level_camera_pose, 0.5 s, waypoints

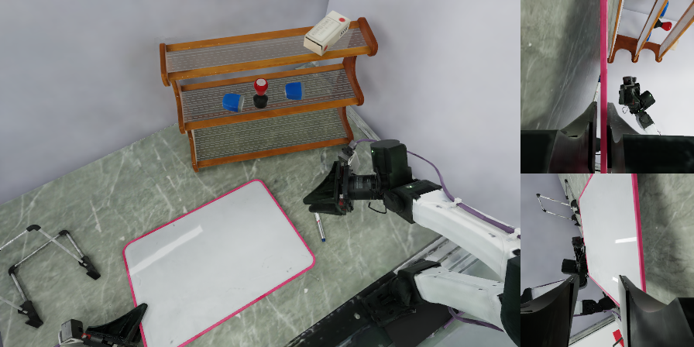R 124 647 222, -88 45 15, 43 89 -15, 36. L -273 716 -12, 22 19 96, -11 -97 21, 5. Camera 767, 0 91 42, 100 0 0
R531662306412545515543589485036 L432679247522519596489403521005

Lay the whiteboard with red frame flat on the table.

R538670301460589520592540506036 L432675247521510597513401508000
